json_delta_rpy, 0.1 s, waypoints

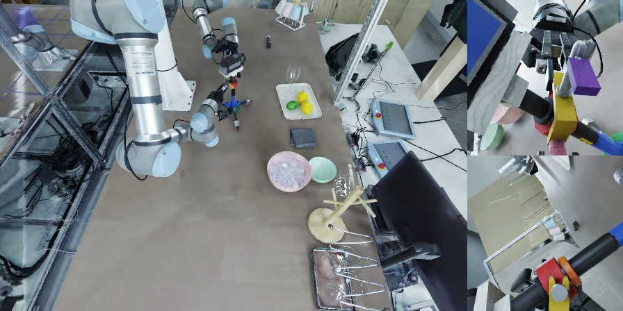R 346 -152 228, 32 95 -2, -55 18 -82, 18. L 395 -76 212, 19 -87 -46, -66 24 -72, 29. Camera 439 -1150 1009, -3 58 -82, 100 6 0

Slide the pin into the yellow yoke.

{"right": {"position": {"x": 0.0, "y": 0.0, "z": 0.2}, "rotation": {"roll": 0.1, "pitch": 0.0, "yaw": 0.1}, "grip": 0.00}, "left": {"position": {"x": -0.2, "y": 10.1, "z": 5.1}, "rotation": {"roll": 0.1, "pitch": 0.1, "yaw": 0.0}, "grip": 0.34}}
